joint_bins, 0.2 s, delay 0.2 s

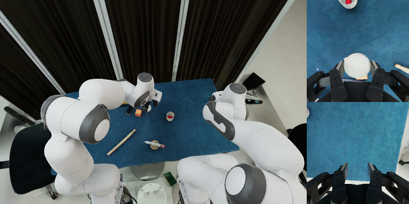R joints 0 -34 -32 -166 -24 133 -64, 286 -400 193, 0 0 -100, 15 -99 0, 39. L joints 0 12 -30 -136 13 147 25, 440 -11 124, 3 0 -100, -94 35 -2, 50. Camera -112 -14 1137, 50 -3 -86, -8 -100 0

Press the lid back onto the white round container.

128 128 128 128 128 128 128 119 110 142 130 146 136 123 109 31
